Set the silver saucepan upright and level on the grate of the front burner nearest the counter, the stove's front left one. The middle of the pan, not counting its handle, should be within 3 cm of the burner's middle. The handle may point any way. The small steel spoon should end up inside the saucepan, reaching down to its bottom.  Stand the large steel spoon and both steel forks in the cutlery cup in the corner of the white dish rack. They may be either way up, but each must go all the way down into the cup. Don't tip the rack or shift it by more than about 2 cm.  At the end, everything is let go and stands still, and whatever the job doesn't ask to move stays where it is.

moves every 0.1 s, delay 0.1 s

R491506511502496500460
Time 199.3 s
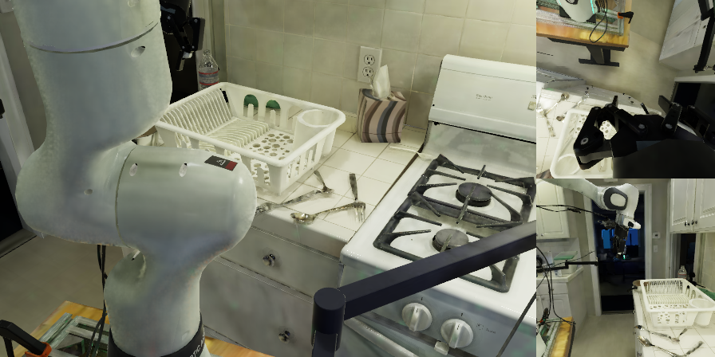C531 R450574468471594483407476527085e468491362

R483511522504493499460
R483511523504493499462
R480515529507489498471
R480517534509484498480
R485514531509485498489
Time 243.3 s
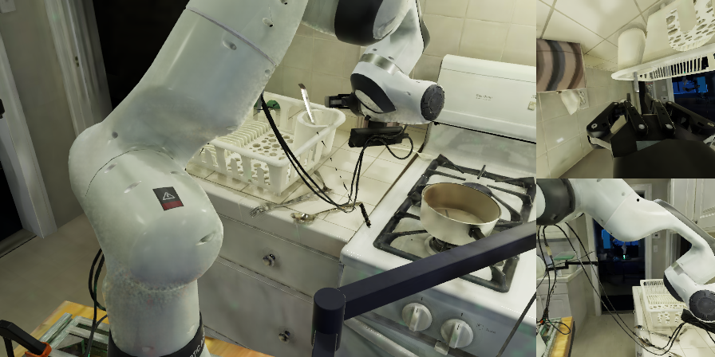C531 R544615528460535585408486462034e517522396

R498506452474514507500
R497507453474514507500
R498508454474514506500
R498508455475514506500
R498508457475515507500
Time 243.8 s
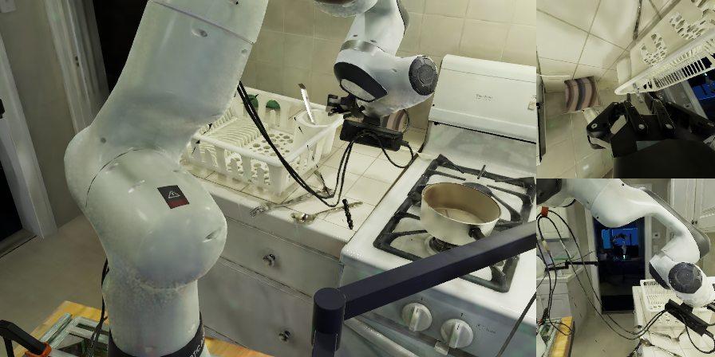C531 R546619513472559576405470488034e507511392

R498508458475515507500
R499509458476516507500
R499509459476516506500
R499510460476516506500
R498511461476517507500
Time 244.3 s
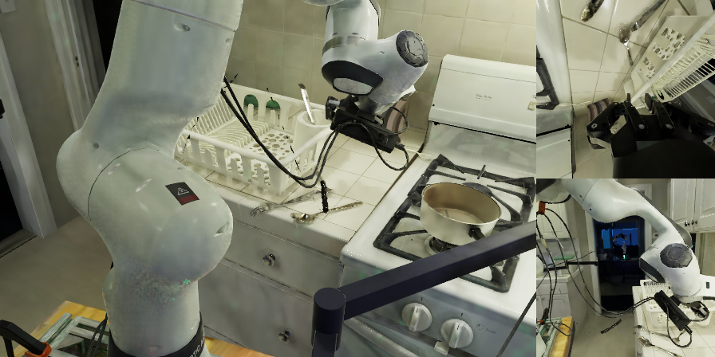C531 R546624503479575563408464512034e501507390

R498511461476517507500
R498512462477517506500
R499513462477518506500
R498513463477518507500
R497514463476518507500
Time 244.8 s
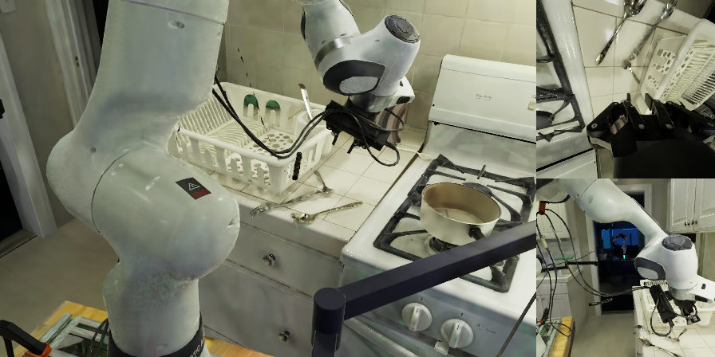C531 R547630491484590541416466542034e496505391

R495514463476517508500
R495515464476517508500
R496516465476517509500
R497518467476518509500
R499520471475518508500
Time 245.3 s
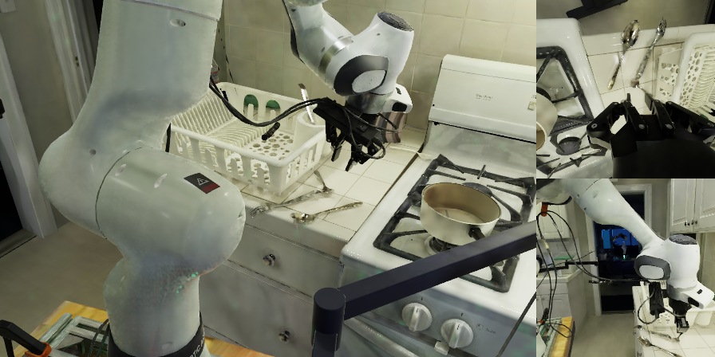C531 R544636480482596520430473566034e495505393

R501521473475518508500
R502516481481513505500
R503516484482512505500
R503515484482512505500
R503514484482511505500
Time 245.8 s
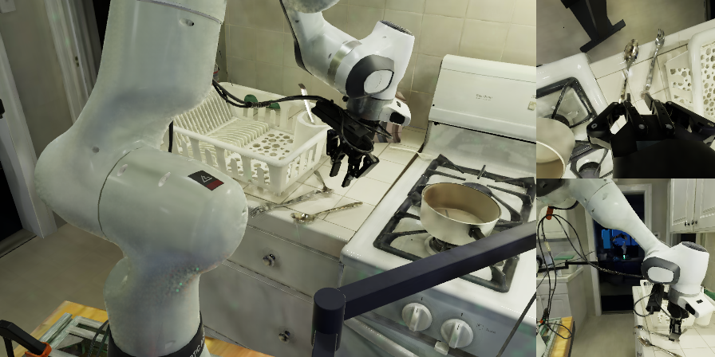C531 R543642474476597504443483580034e496509397

R504510487485509503500
R504509489486508502500
R504508490487507502500
R503508489487507502500
R503508489487508502500
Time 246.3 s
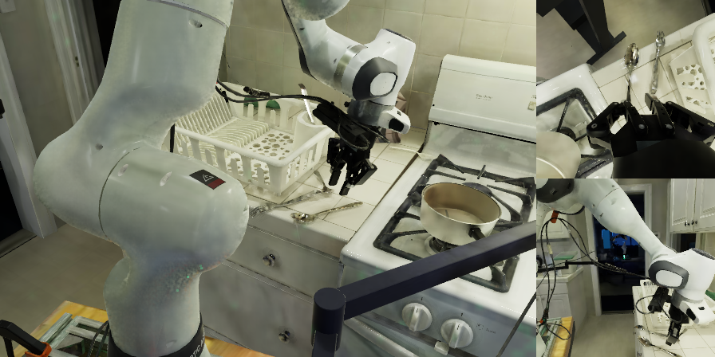C531 R542646472472596495450490586034e498513402

R503508488486508502500
R504507489487507502500
R505504490489505501500
R506502491491504501500
R505499491492503500500
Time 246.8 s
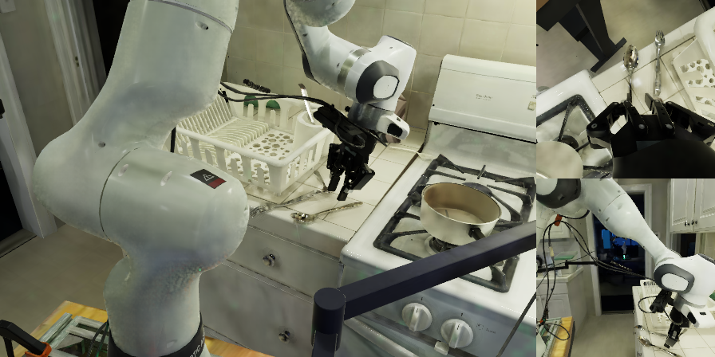C531 R542649472469595490455495589034e499516404

R505498491493502500500
R505497490494502500500
R504498490494502500500
R504498492495502500500
R502499495496501500500
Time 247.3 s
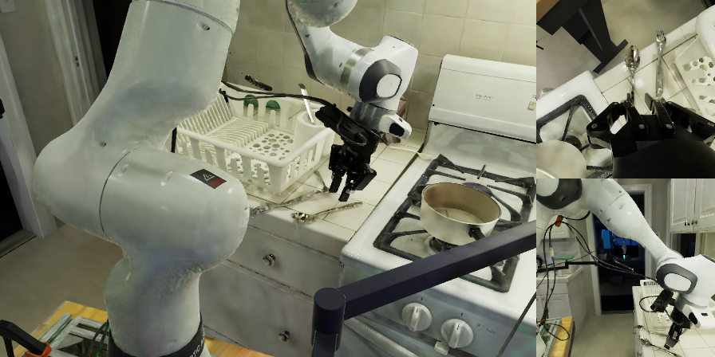C531 R543649470469594487456498590034e500516405

R501500498
hold
hold
hold
hold
